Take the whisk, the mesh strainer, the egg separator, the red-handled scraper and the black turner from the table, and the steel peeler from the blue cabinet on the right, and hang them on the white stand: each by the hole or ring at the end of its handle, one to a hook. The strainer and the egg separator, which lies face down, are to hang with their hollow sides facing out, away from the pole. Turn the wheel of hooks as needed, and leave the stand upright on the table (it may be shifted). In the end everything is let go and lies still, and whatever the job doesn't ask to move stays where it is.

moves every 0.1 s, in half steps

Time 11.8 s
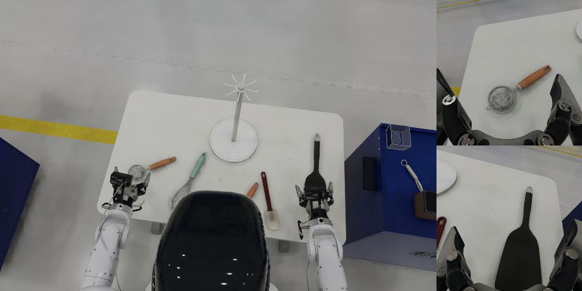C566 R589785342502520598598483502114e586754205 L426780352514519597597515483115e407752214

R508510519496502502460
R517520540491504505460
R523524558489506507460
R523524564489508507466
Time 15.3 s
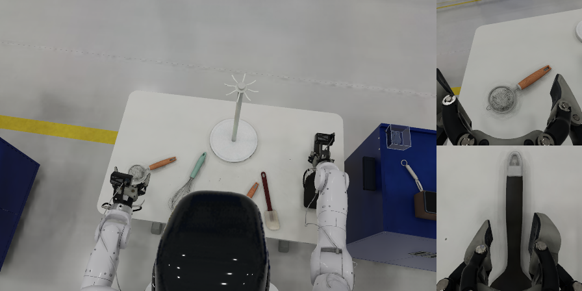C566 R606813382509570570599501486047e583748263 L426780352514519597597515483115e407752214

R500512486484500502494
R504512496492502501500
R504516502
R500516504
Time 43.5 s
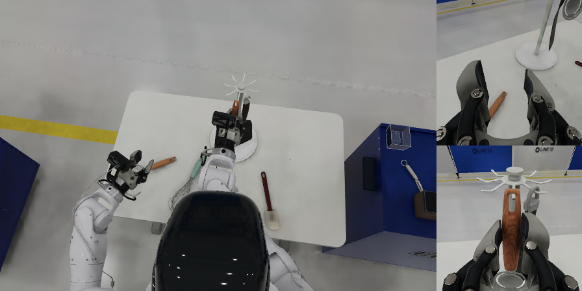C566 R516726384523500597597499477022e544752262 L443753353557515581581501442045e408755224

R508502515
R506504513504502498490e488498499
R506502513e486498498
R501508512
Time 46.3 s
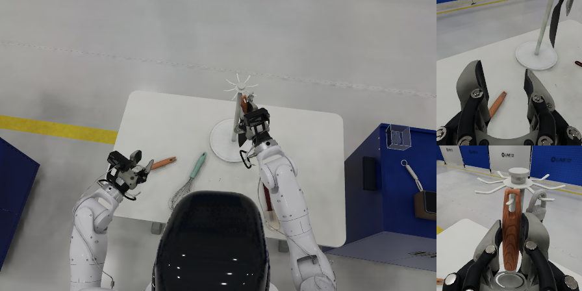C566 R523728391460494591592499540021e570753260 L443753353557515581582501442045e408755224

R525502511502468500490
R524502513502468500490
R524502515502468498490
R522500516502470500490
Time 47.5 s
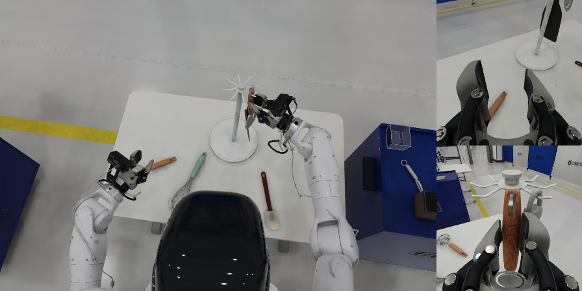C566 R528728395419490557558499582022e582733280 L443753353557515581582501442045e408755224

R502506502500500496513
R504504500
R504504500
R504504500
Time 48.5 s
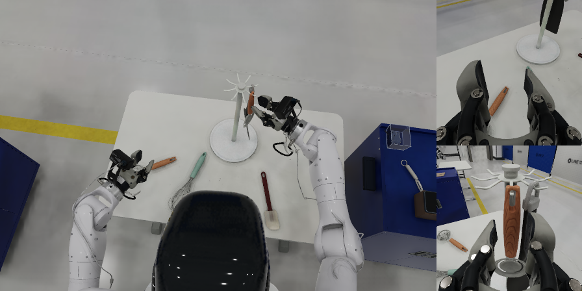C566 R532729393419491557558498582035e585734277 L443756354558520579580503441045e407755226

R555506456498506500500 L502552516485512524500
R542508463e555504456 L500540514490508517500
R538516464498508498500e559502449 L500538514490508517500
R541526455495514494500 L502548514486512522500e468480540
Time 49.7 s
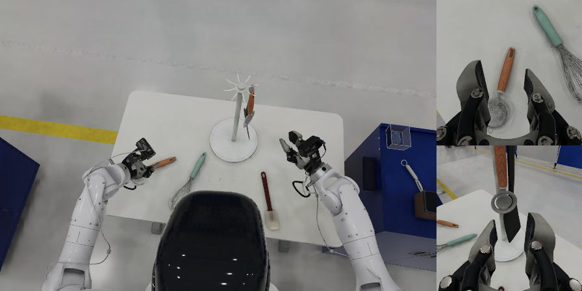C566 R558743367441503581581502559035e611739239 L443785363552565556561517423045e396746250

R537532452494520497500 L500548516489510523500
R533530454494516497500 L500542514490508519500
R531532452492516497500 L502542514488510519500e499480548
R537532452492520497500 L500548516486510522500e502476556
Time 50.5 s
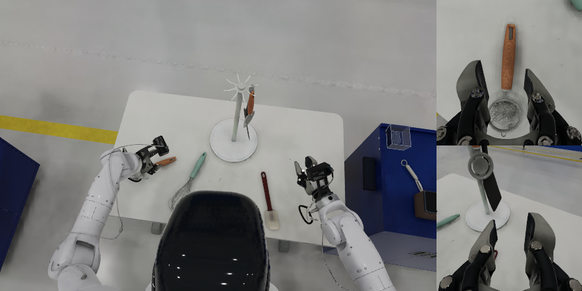C566 R572754351463514592593502537035e617732218 L443803368537585538546519413045e401742267

R517516474498510498500 L499524508493506513500e502478534
R512510483498506498500 L495514507497502508500
R509506487498504500500 L496512504497502506500
R511504489498504500500 L498512504495502507500
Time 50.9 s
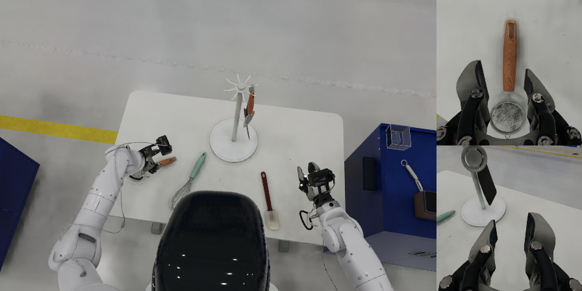C566 R574757347468516593595502532035e618730215 L443806369533588535543519412045e401739271

R509506489498504500500 L500512502495504507500
R509504489500504500500 L498512504497504506500e496482519
R509504489500504500500 L498512504498502504500e492480519
R509504491500506498500 L492510503497502506500
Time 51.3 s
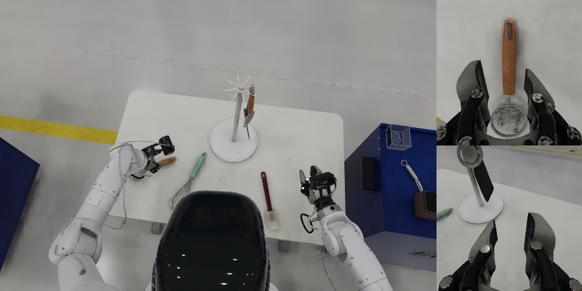C566 R576758345471517594596501529035e618729212 L443808370531590532541518411045e402737275

R507502491 L494510503497502506500
R502500496 L500504502
hold
hold
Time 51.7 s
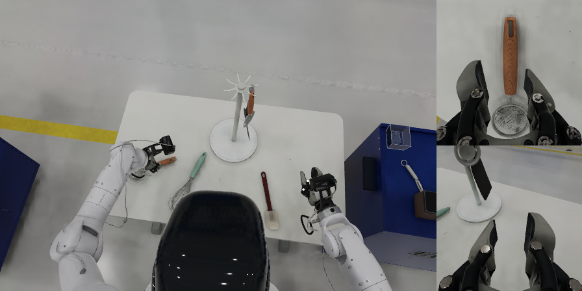C566 R577759344472517594596501528035e618729211 L443809370529590531540518410045e404737276

hold
L500508500495498509500
L502516504492494517500
L511526509489492523500
L509530509487492528500
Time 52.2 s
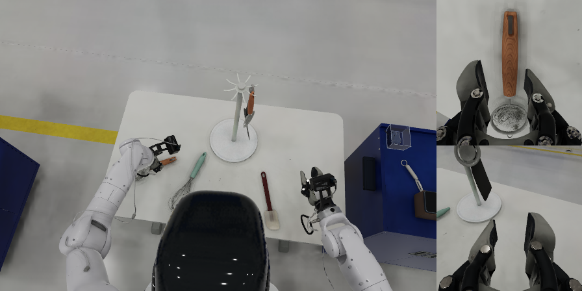C566 R577758344472517595596501528035e618729212 L443812371518595527541518411045e408737280

L507520507492494517500
L505516506497498506500
L496522504e510490513
L500522502498498502500e510490513
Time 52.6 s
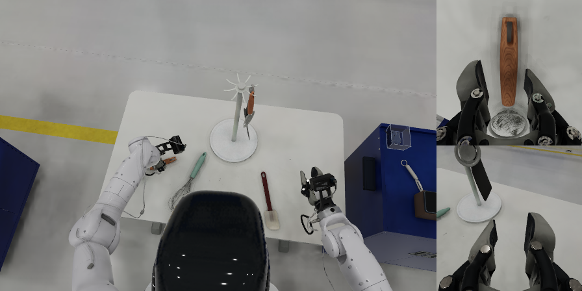C566 R577758344472517594596501528035e618729212 L444818372509597523542517411045e415736284

L496516502
L500514504500500502500
L500514502
L500516502498498502500
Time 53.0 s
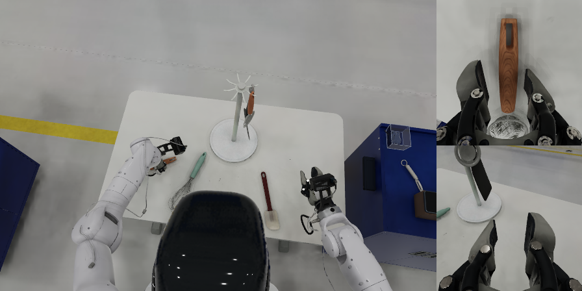C566 R577758344472517594596501528035e618729212 L444820372508597523542518411045e416735285

L500512502
L502504502500500502460
L498502502500500502460
L498502500500500500468
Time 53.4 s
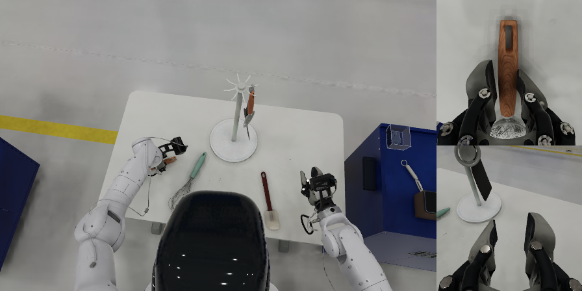C566 R577758344472517595596501528035e618729212 L444822372507597522542518411024e418735286

L500502500500500500477
L500502500500500500477
L498502498500500500477
L500474500503502494490
L500446500507502487490
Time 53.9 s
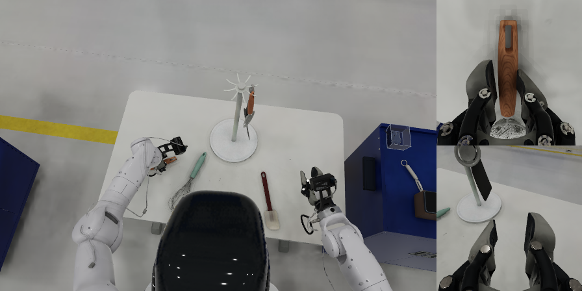C566 R577758344472517595596501528035e618729212 L445819372510597524542517411024e415735285

L504410504514500478490
L514394500517500472490
L522396500521496469490
L526406499520490468490
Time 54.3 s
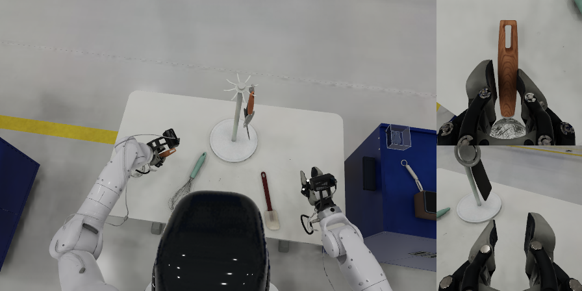C566 R577758344472517595596501528035e618729212 L448799372528589535548519414024e402735276

L532414496520490468490
L532414496523490469490
L536416496521490469490
L538418496520490468490
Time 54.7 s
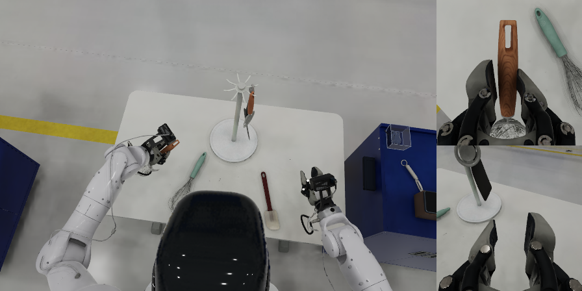C566 R577758344472517595596501528035e618729212 L454783372542577549558519421024e395736269

L544418499520490468490
L550422498521488469490
L561424501521488469490
L569426502520490468490
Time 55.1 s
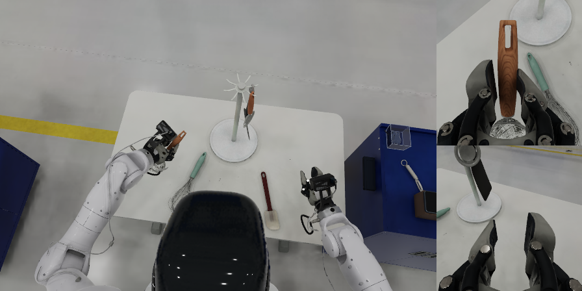C566 R577758344472517595596501528035e618729212 L466765373553554565569515430024e395740262

L581428505520490468490
L587432508520490468490
L597434507520492468490
L600436509520490468490
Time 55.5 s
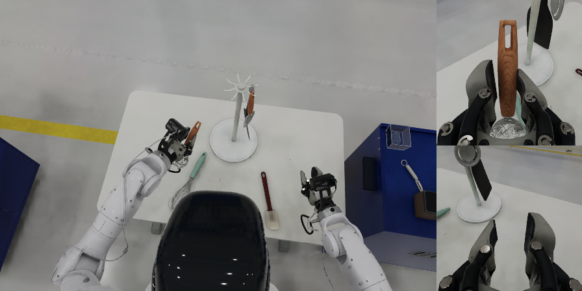C566 R577758344472517595596501528035e618729212 L484751375558530576578509438024e405747262

L602436509520490468490
L602438509519490468490
L593432518521492469490
L585424525523494471490
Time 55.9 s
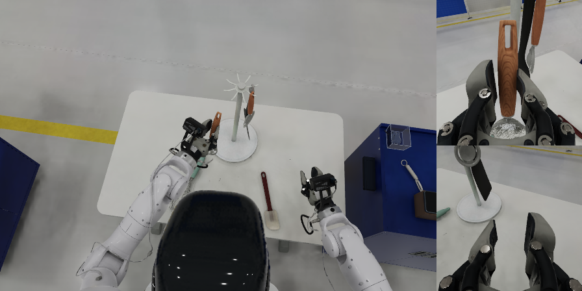C566 R577758344472517595596501528035e618729212 L503737378556505583583500444024e420753264

L554430532520496480490
L534440532517500486490
L511466523511500493490
L503488510
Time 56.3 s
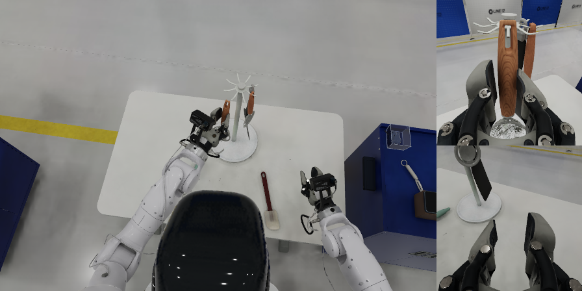C566 R577758344472517595596501528035e618729212 L509728382556492583583498444023e427752269

hold
L500496502
L500494500
L500496500
hold
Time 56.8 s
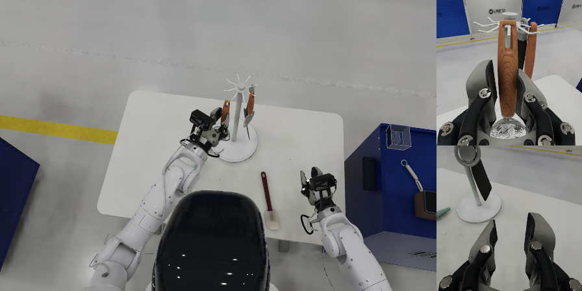C566 R577758344472517595596501528035e618729212 L509728382556492583583498444023e428752269

hold
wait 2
L507504509500506500490
L512510519500514500490
L511512523500512500490
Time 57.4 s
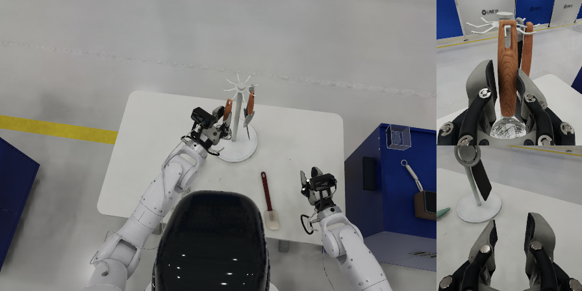C566 R577758344472517595596501528035e618729212 L511729384561491579579498439023e428751271

L509512523500510500490
L510510519
L508510517502502500490
L512508513
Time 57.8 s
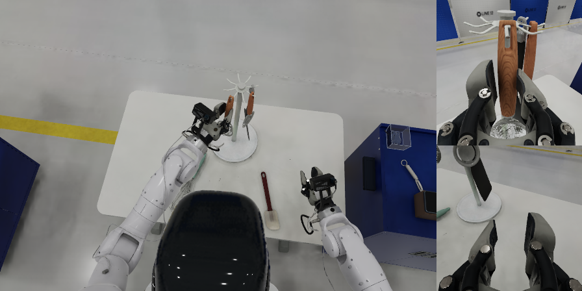C566 R577758344472517595596501528035e618729212 L512730388563490577577498436023e429749274

L512510513502500498490
L509506511504500498490
L509510511504500498490
L507508507
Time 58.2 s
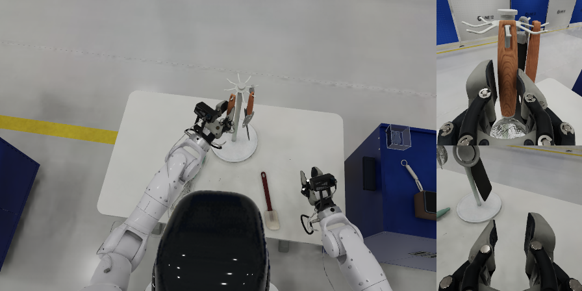C566 R577758344472517595596501528035e618729212 L514731390563487576577499436023e432748276

L509508507504500498490
L507506509508500495490
L509510509508500495490
L505510506
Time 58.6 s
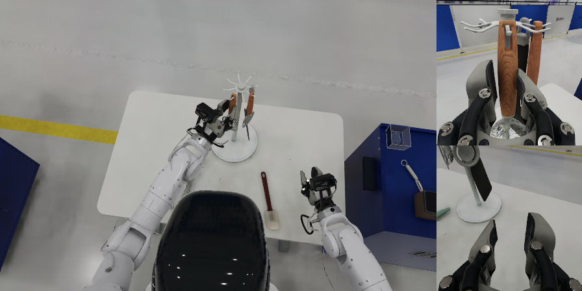C566 R577758344472517595596501528035e618729212 L515732392562481576577499436023e434748277

L502506502
hold
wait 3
L502504500502504498514
L502506502506506495514
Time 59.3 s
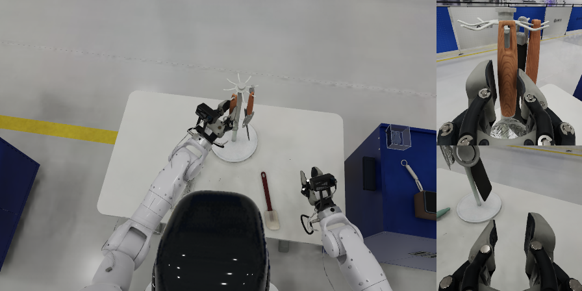C566 R577758344472517595596501528035e618729212 L516732392564479574576499435029e435747278

L498506504504502498511
L500504502
hold
hold
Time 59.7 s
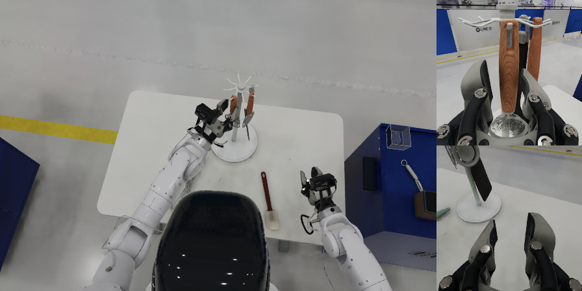C566 R577758344472517595596501528035e618728212 L516733392564478574575499434035e435747278

hold
R526502501491502495500 L484500480
R553502502485504488500 L467500461
R569500502482506484500 L453506455
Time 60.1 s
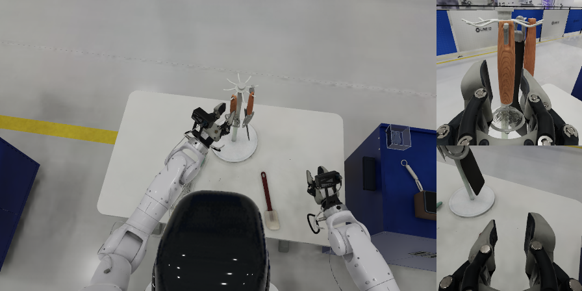C566 R584759345475525594596498526035e621724212 L512733387564478573575500434035e430749274

R571502502482506484500 L448508453496498502500
R573502502482504482500 L448508453
R575504502480504482500 L447508456496496502500
R577504501480506482500 L445514458494494503500
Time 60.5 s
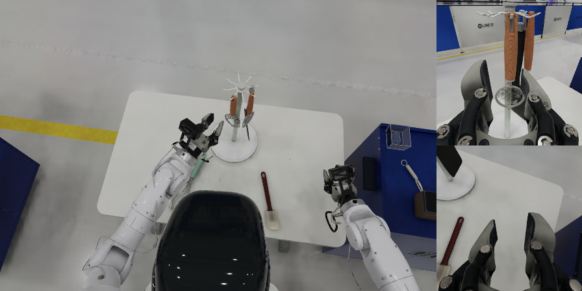C566 R599759345482540590597490523035e625716213 L502734378563481575577499436035e421753264

R575502502480506482500 L443514456494494503500
R544502501489504489500 L465510474496496502500
R545500503489504491500 L463510474494496503500
R561506501482504486500 L452512465492494505500
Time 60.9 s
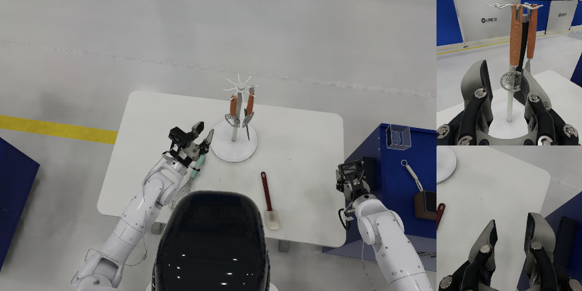C566 R610760345489551585596484522035e627711215 L494736372561485578579499438035e414754256

R577498505482506482500 L439516461492492505500
R547498503489504489500 L465510474496496502500
R545498503489504491500 L463512476496496504500
R561502503485504488500 L450514469492494505500
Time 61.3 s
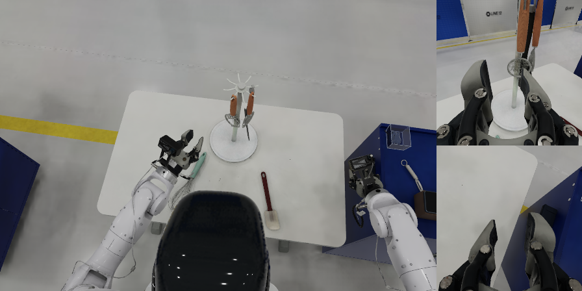C566 R620760345495559581595479521035e628707217 L486738367559489580581499441035e407753249

R577498505482506482500 L440520465491492505500
R547500503489502489500 L463512476496496502500
R545500503489502489500 L461514478494496505500
R561506501482504486500 L449516474492494505500
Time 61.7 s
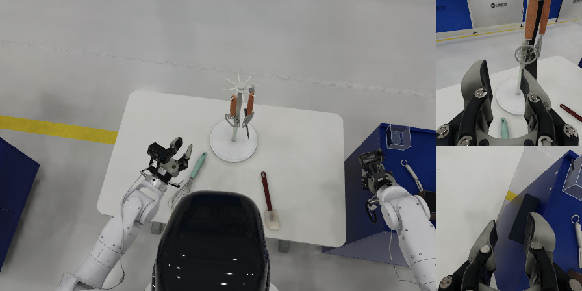C566 R633761346504568573594472521035e630698223 L476741360555495583583498445035e400751241

R577500503480506482500 L436520471492492505500
R549498503488504487500 L462514482494496505500
R548504499487504487500 L460516486494496505500
R562510497480504486500 L446520484492494505500
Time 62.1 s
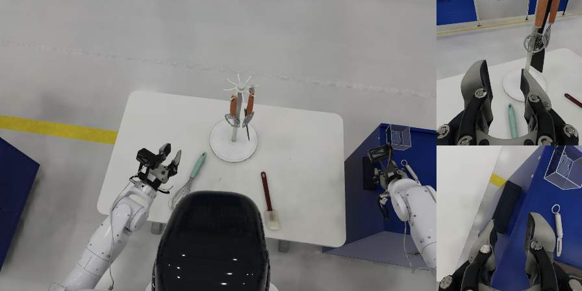C566 R645761347513574566592466521035e630684232 L466744357552500585585498448035e395747234

R577502501480504480500 L433526481491492507500
R546502501487504487500e492478533 L458514489494494505500
R544508499487504489500 L459516493494494505500e491490477
R559512501483504488500 L447522492492494505500
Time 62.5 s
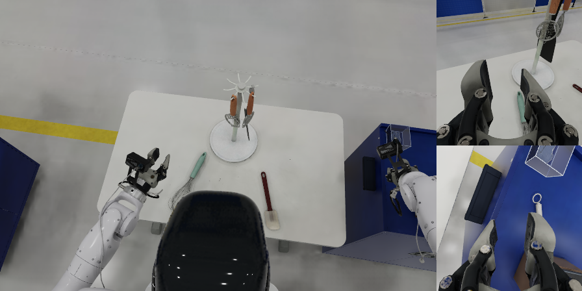C566 R656761347522579557589460523035e628678241 L457748354548506587588499452035e391744229

R575512504480506484500 L433528491491492505500
R548510501489504489500 L457518495494494505500
R544522499489502489500 L459518497494496505500
R547530503487502489500 L453520495492494505500
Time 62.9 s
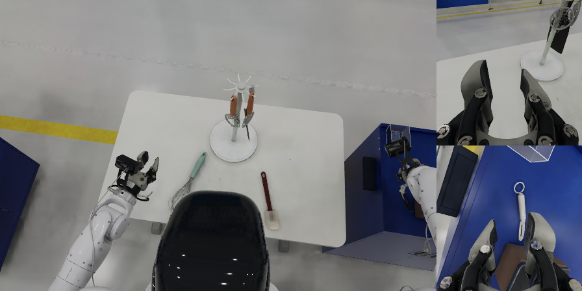C566 R668764347530582549586455524035e625676250 L447752353544511589589499455035e388741225

R547530505489502489500 L449522498492494505500
R538526502491502493500 L461518496494496505500
R526520499493502495500 L474512499
R518516502495502494500 L478510498498498502500
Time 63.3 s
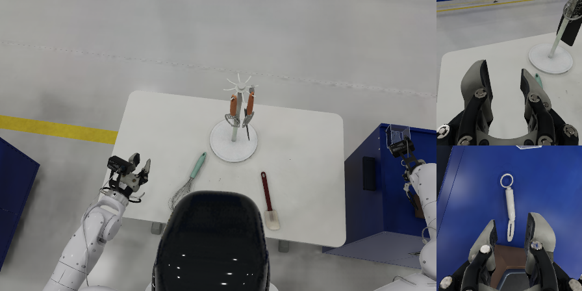C566 R675768348535583544584452525035e622678258 L440755353542515590591500458035e386738223

R514516502496500496500 L478510498496496502500
R514514502 L480510498
R512512503496500498500 L484506500
R510510503496502496500 L484506500498498500500
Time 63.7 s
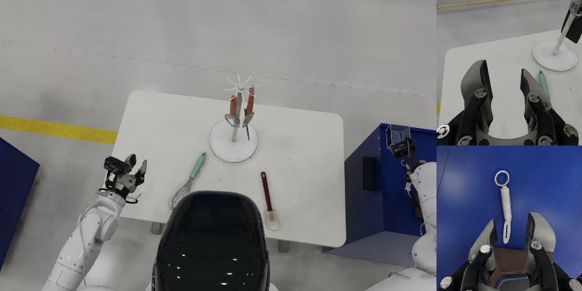C566 R678770348536584542583451526035e621680261 L437756353540517590591500459035e385737222

R510510503 L484506500
R510512501 L486508498498498502500
R508510501498500498500 L488506497
R502506502 L492504499
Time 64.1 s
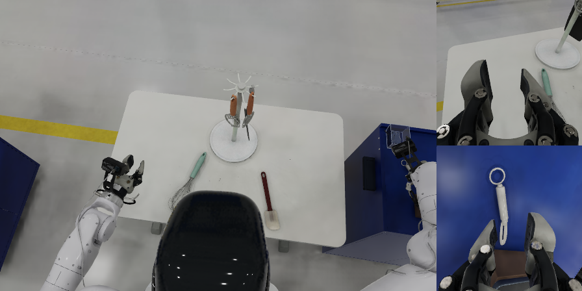C566 R680772348538583540583450526035e620682263 L435757353539518590592501460035e385736221

R498502504 L494500501
hold
R496500502
R496502502
R496502502
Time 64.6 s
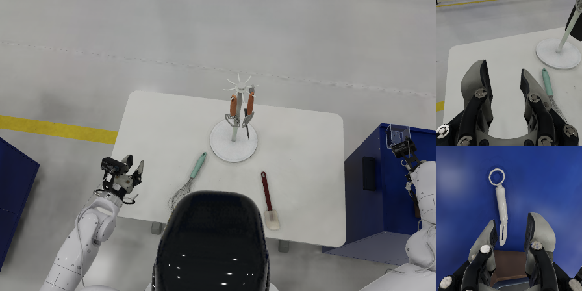C566 R680772348538583540583450526035e619682264 L434757353539518590592501460035e384736221

hold
hold
hold
R501516508498506500487
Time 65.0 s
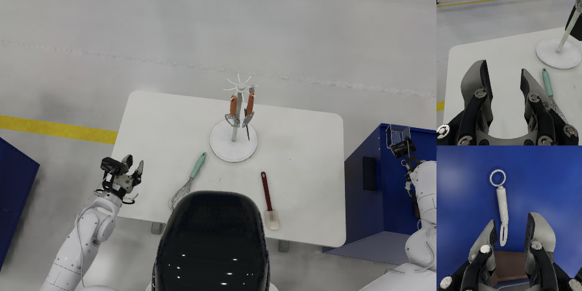C566 R680773349538584540583450525033e619683264 L434757353539518590592501460035e384736221

R504530514498510500487
R502532514498508498492
R504528504
R504524502
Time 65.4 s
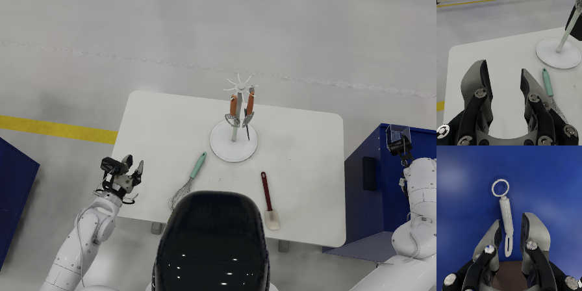C566 R680777351540584537584450522023e616688269 L434757353539518590592501460035e384736221

R506520501
R504516502
R504514502
R502516502
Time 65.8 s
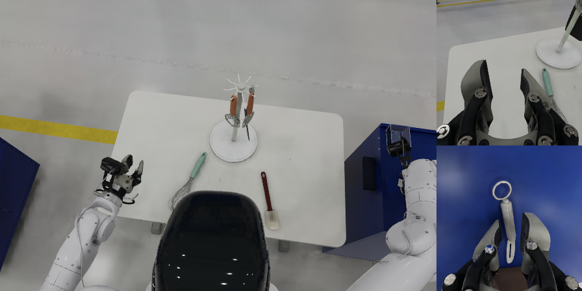C566 R681781351540584537584450522023e615692271 L434757353539518590592501460035e384736221

R502516502
R502510502
R502504500
hold
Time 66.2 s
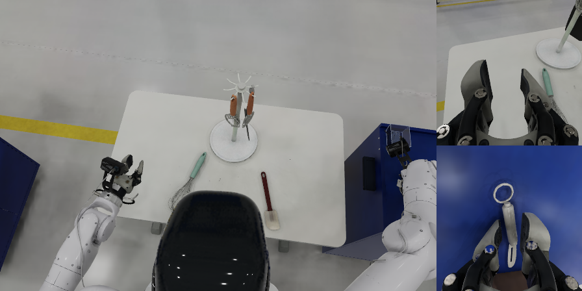C566 R681783352540584537584450522023e614694272 L434757353539518590592501460035e384736221

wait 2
R500504500
R500508498
R498508498
R498506498
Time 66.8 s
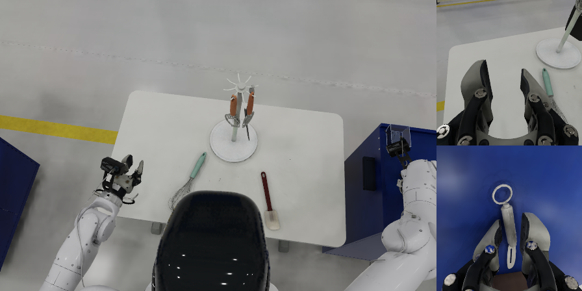C566 R682783352540583538584450522023e614694272 L434757353539518590592501460035e384736221

R498506496
R498506496
R498506496
R498506496
R498506496
R498506496
R498508496
R498508496500500502500
R498508496500500502477
R498508496500500502477
R498506496498500502488
